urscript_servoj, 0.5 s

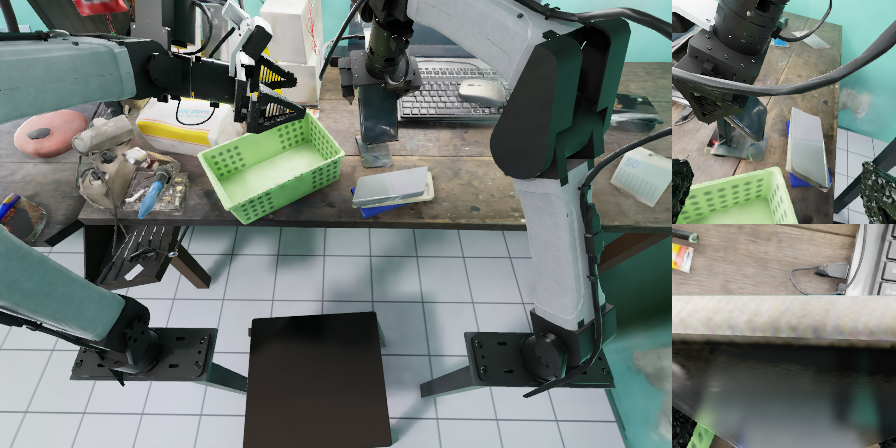R joints 31 132 130 -69 8 21, 460 -62 130, 34 4 -94, 14 -99 1, 94. L joints -13 91 64 -13 59 28, 349 79 214, 18 -92 -34, -96 -23 13, 93. Camera -84 4 548, 51 1 -86, 1 -100 0
servoj([0.5377, 2.3117, 2.2772, -1.2065, 0.1469, 0.3652]) # right
rq_move(1) # right
servoj([-0.2334, 1.5955, 1.1237, -0.2330, 1.0261, 0.4971]) # left
rq_move(2) # left

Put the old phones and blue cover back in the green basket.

servoj([0.5405, 2.0376, 2.1633, -1.3455, 0.1468, 0.3555]) # right
rq_move(0) # right
servoj([-0.4210, 1.6410, 1.2883, -0.5261, 0.7219, 0.5755]) # left
rq_move(0) # left
